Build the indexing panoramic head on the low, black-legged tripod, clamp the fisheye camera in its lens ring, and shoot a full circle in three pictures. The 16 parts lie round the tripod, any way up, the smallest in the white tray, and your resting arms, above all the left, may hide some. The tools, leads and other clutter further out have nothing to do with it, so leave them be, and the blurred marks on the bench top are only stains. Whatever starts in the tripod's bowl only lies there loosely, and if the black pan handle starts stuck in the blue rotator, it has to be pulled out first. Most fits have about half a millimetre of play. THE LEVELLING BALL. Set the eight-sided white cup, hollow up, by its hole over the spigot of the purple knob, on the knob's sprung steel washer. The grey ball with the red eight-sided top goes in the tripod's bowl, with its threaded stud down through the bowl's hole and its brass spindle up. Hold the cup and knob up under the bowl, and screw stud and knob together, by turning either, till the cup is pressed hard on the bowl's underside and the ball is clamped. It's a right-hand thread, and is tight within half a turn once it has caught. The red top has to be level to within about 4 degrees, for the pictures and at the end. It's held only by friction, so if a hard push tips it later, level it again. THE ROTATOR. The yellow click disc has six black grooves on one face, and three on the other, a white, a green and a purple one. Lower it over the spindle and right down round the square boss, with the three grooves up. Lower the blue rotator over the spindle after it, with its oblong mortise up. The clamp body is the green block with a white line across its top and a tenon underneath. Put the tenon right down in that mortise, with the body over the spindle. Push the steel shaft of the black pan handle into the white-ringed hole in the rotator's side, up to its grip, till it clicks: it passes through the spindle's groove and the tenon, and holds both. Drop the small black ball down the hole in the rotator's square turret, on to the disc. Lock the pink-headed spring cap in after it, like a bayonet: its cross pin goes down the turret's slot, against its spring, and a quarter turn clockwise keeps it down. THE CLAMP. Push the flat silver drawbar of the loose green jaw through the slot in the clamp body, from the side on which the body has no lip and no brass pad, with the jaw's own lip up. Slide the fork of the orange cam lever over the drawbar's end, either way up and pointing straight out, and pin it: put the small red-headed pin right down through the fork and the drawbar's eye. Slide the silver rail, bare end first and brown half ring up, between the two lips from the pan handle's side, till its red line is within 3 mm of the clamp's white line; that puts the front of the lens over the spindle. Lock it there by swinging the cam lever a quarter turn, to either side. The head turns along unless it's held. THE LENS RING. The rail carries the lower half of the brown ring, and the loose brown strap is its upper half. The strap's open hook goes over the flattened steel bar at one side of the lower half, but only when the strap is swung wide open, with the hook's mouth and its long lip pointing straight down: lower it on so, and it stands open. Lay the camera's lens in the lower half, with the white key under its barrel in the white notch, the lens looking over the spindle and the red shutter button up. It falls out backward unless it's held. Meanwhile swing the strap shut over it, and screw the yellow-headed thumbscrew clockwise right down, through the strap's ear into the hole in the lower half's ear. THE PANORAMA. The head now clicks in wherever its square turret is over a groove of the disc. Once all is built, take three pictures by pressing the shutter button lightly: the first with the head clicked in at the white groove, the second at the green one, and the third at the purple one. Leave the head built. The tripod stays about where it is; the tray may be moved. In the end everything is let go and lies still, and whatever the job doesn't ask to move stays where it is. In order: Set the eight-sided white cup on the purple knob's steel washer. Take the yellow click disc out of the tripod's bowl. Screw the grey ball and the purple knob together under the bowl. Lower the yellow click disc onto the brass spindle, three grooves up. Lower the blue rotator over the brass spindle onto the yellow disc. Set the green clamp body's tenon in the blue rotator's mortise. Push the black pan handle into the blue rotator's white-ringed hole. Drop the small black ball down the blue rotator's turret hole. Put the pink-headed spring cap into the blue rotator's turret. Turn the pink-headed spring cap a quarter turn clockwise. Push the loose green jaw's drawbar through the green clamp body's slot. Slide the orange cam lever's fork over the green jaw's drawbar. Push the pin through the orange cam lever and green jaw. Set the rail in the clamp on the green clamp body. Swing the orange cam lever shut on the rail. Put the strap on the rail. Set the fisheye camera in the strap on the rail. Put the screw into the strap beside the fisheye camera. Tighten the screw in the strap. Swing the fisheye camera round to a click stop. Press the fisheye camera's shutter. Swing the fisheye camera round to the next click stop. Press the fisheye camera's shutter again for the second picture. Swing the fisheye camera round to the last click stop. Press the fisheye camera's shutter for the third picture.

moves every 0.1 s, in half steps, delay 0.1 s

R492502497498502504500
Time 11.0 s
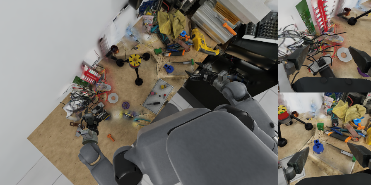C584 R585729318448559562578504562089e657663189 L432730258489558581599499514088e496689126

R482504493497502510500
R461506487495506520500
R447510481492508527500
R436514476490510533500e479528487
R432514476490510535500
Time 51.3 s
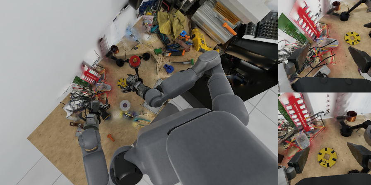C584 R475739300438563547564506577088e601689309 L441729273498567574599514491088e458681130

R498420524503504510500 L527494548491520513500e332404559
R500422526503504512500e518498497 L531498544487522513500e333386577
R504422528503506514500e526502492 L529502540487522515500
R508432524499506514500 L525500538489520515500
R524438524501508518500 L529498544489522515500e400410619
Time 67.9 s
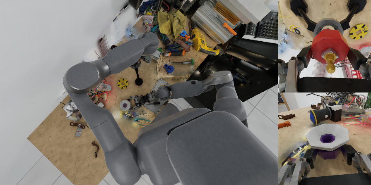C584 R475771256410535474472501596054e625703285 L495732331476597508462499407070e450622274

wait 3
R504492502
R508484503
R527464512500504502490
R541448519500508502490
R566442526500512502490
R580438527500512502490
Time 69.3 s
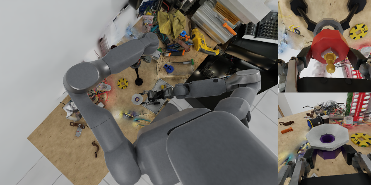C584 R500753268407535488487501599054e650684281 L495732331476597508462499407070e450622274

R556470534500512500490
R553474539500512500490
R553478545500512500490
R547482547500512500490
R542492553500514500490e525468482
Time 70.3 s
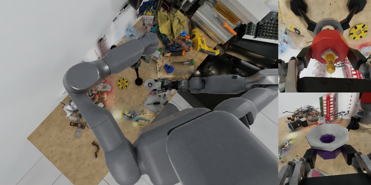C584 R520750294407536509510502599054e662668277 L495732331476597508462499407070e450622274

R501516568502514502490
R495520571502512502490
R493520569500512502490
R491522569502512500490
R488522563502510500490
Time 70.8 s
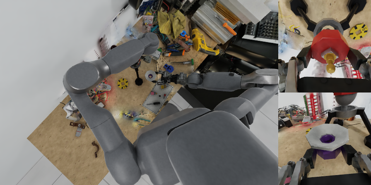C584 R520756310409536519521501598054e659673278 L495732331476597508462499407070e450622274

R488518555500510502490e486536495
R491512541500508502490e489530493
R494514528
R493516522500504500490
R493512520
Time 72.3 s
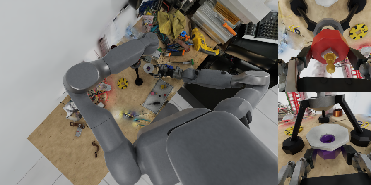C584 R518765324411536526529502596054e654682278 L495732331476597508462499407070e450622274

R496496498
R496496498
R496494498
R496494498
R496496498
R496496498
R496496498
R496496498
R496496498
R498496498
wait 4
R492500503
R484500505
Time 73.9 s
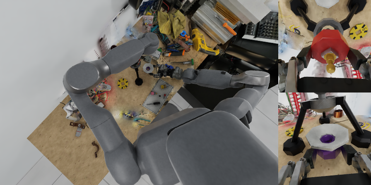C584 R518765324410536526528502596054e653683278 L495732331476597508462499407070e450622274

R466502508500502500490
R457502513
R449500515
R449500519
R449500519
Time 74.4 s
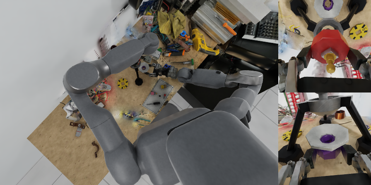C584 R507765326410536526529502596054e648688280 L495732331476597508462499407070e450622274

R453498519
R469498514
R475500512e482520497
R479502511e484520495
R478500507
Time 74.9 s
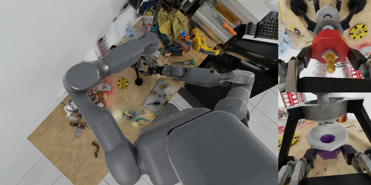C584 R499765329410535527529501596054e642693282 L495732331476597508462499407070e450622274

R484502507
R486502507
R490500507
R490500505
R488500507
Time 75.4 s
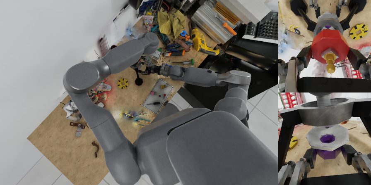C584 R496765330410536526529502596054e639695282 L495732331476597508462499407070e450622274

R486500507
R490500505
R496500504
hold
hold
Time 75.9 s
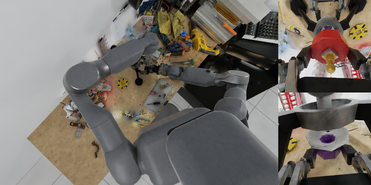C584 R494765331410535526529502596054e638696282 L495732331476597508462499407070e450622274

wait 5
L500502500
L500504500
L500506500
L500508500
L500510502
L498510502
L498510502
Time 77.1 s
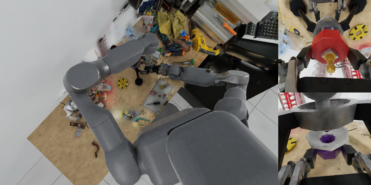C584 R494765331410536527529502596054e638696282 L495733331476597508462498407070e450623274

L500512502
L500510502
L500512502
L498512502
L498514502
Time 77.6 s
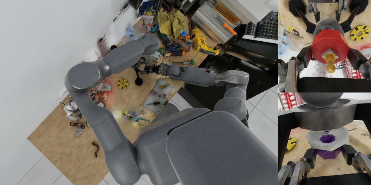C584 R494765331410536527529502596054e638696282 L495735331476597508462499407070e450624274

L500510502
L500510502
L500512502
L498516502
L500510500e494514498
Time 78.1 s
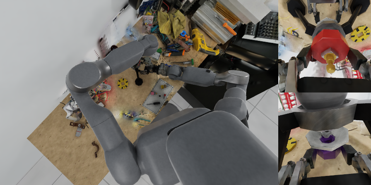C584 R494765331410536527529502596054e638696282 L495738331476597508462499407070e450626275

L500508500e494514498
L502508500
L502508500
L500508502
L500506502
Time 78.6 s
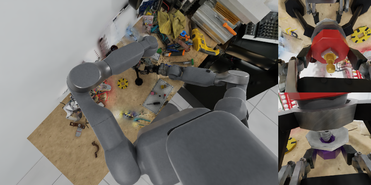C584 R494765331410536527529502596054e638696282 L495740331476597508462498407070e450628275

L500504502
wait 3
R500498500
R500494500
R500492500
R500490502
R500490502
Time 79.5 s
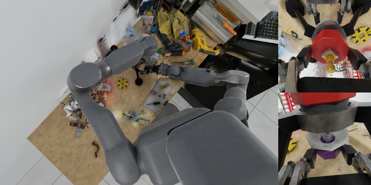C584 R494764331410536526529502596054e638696282 L495740331476597508462499407070e450628275

R500490502
R502490500
R502492502
R502492502
R502494500
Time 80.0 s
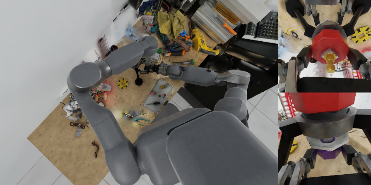C584 R494762331410536526529502596054e639695283 L495740331476597508462499407070e450628275

R502494500
R502496500
R502496502
R502494502
R502494502
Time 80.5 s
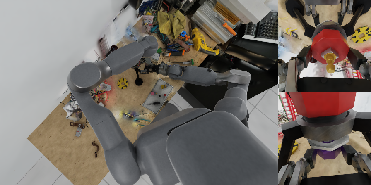C584 R494761331410536526529502596054e639695283 L495740331476597508462499407070e450628275

R502494500
R502496500
R502494500
R502496502
R502494502
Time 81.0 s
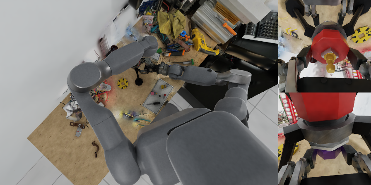C584 R494760331410536527529502596054e639695283 L495740331476597508462499407070e450628275

R502496500
R500494500
R502496500
R502496502
R502496502
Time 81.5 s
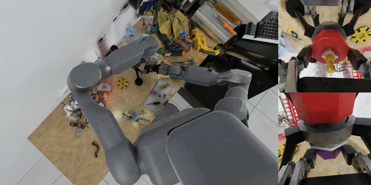C584 R494760331410536527529502596054e640694283 L495740331476597508462499407070e450628275

R500500500
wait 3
L500502500500508498490
R500498500 L500502500500516498490
L500502500500528500490
L500500500500534500490
L500500500502536500490e475504488
L500500500502538500490e473510486
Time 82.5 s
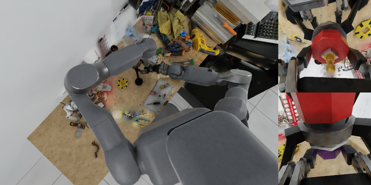C584 R494760331410536527529502596054e640694283 L495740331479597514441499419070e447627273

L500500498500536498490
L500500500500536498490
L500500500500536500490
R500498500 L500500498500536500490e477510485
L500500498500536500490e471516484
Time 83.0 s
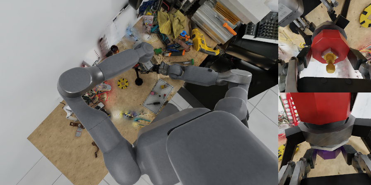C584 R494759331410536527529502596054e640694283 L496740331485597520418499443070e442627270

L500500498500534500490
L500500498500536500490
L500500498500536500490
L500500498500536500490e475512482
L500500498500536500490e473518482
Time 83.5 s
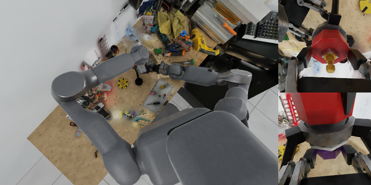C584 R494759331410536527529502596054e640694283 L496740332492597524404498473070e436628266

R500498500 L500500498500534498490
L500500498500534500490
L500500498500536500490
L500500498500536500490
L498500498500534500490
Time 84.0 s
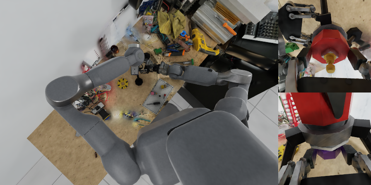C584 R494759331410536527529502596054e640694283 L496740332500597525400499503070e432629263

L498500498500536500490
L500500498500536500490
L500500498498534500490
L498500498498534500490e504472498
L498500498500534500490e508464499
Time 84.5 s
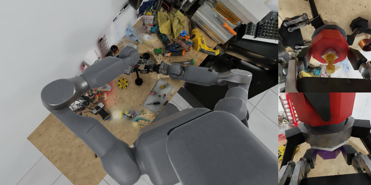C584 R494759331410536527529502596054e640694283 L496740332509597523407499538070e430627260

R500498500 L498500498500536500490
L498500498500536500490
L498500498500534500490e518460507
L498500498500534502490e525454510
L496500500500536502490
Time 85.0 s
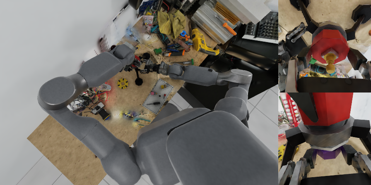C584 R494759331411536527529502596054e640694283 L497740332516597520423499563070e432619260

L498500500498536500490
L498500500498534500490e535458514
L498500500500534500490e539456515
L496500500502536502490
L498500500500536502490
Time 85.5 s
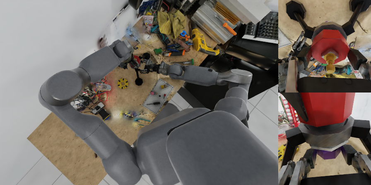C584 R494759331410536527529502596054e640694283 L497740332522597513450499587070e439611263

L498500500500536502490
L498500500500536500490
L498500500500536500490
L498500500500534500490e498516504
L498500500500534500490e492522503
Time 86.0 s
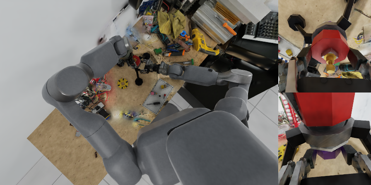C584 R494759331410536527529502596054e640694283 L497740331524597506482499598070e443610266

L498500500500534498490
L498500500500530500490
L498500500500524500490
L498500500500522500490e490522503
L498500500500522500490e486528501
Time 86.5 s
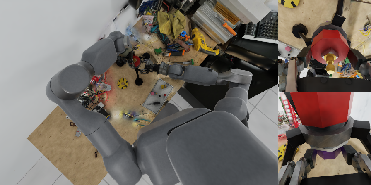C584 R494759331410536527529502596054e640694283 L497740331525597499508499600070e444613267

L498500500500522500490
L498500500500524500490
L498500500500514500490
Le492512499
Le490510497
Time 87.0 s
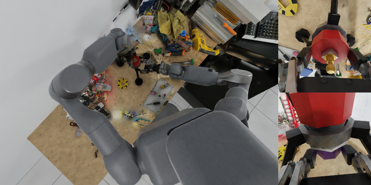C584 R494759331410536527529502596054e640694283 L497740331525597495522499598070e443616268

hold
hold
hold
L498500500500508500490
R500498500498500500490 L498500500500516500490
L500500500500526500490
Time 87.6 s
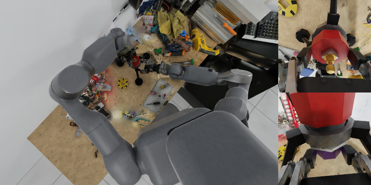C584 R494759331410536527529502596054e640694283 L497740331525597494527499596070e443618269

L500502500500534500490e501524508
L500502500500538500490e499532508
L502502500500536500490
L502502500500536500490
L500500500500500500490
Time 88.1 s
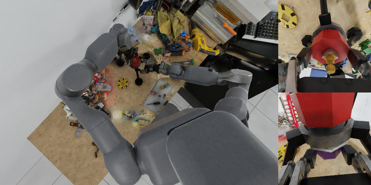C584 R494758331410536526529502596054e640694283 L497740331522597487553499585070e444622270

L500500500500500500490
L500500498500508500490
L500500500500506500490
hold
hold
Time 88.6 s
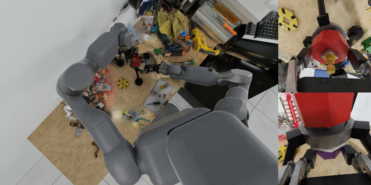C584 R494758331410536526529502596054e640694283 L497740331521597487556499583070e445622271

L502500500500508500490
L500500498500514500490
L500500500500500500490
L500500500500500500490
hold
hold
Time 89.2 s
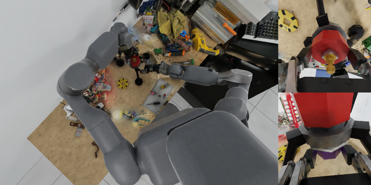C584 R494758331410536526529502596054e640694283 L497740331521597486559499581070e445622271

hold
hold
L500500500500502500518
L500500500500500500518
L500500500500500500516
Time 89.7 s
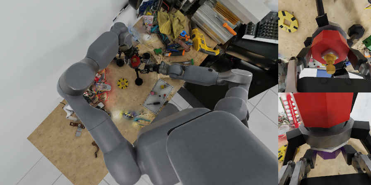C584 R494758331410536526529502596054e640694283 L497740331521597486560499580081e445622271

L502500500500500500507
hold
hold
hold
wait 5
R500500500500500500514
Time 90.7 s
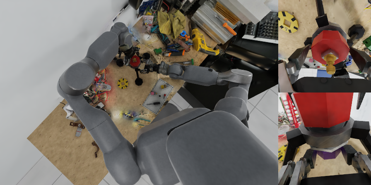C584 R494758331410536526529502596054e640694283 L497740331521597486560499580087e446622272

R500500500500500500509
R500500500500500500508
R502508496
R502508496
R502506496
R502506496
R502506496
R502506498
R502506498
R502506498
R502506498
R502506498
R500504498
R500502496
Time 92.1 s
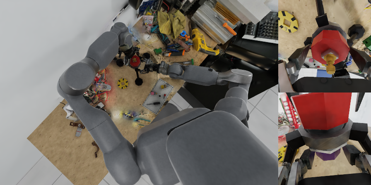C584 R494758331410535527529502596062e640694283 L497740331521597486560499580087e446622272

hold
hold
R508502495 L498490500
R516504493 L496482502
R533506490 L490462507
R545508485 L487446511
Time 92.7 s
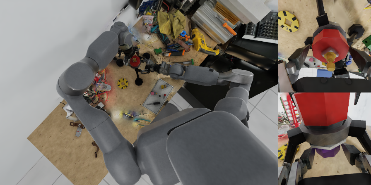C584 R496758331410535527529502596062e642693282 L496738331521597485560499580087e445621271

R557508480 L485432511502498500500e479480481
R563506478 L482430507e476478478
R561500480 L477432489502492504500
R555496482 L476436474503486508500
R539494487 L480452473502490506500
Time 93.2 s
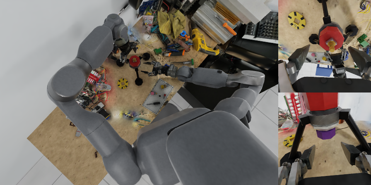C584 R511759326410536526529502596062e651685279 L491722330519597488554500584087e440613264

R534484492502498500500 L480460463502488506500
R534472494 L473462452503482508500
R536468496502496502500e529466486 L468458448505482510500
R534454498504492504526e529462486 L472478446503484510500
R534438506508492505526 L470494444503482510500
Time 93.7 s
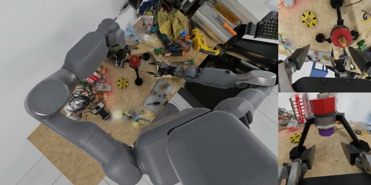C584 R518754324409535524526501596065e657677277 L485713321514599493542501591087e434603254

R529440510508492505520 L473504450503484508500
R527442508508490505506 L477524457502488506500
R527434510508490505500 L479548461503488508500
R527430514508490505500 L479556461501488508500
R525436512508490505500 L486562463498492504500
